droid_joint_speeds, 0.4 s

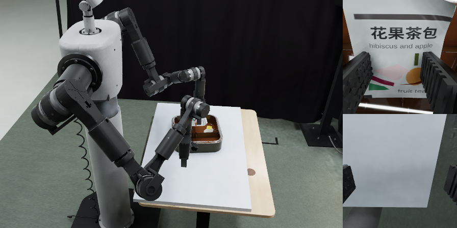R joints -50 75 51 -106 43 125 53, 413 -202 171, -1 0 -100, 1 -100 0, 80. L joints -113 -98 141 -100 -15 120 -68, 460 161 115, 0 0 -100, 17 -98 0, 41. Camera 475 -1313 1159, -9 82 -56, 99 11 0

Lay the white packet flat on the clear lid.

[0.00, 0.00, 0.00, 0.00, 0.00, 0.00, 0.00, 0.00, 0.04, -0.08, 0.16, 0.19, 0.04, -0.18, -0.12, 0.60]
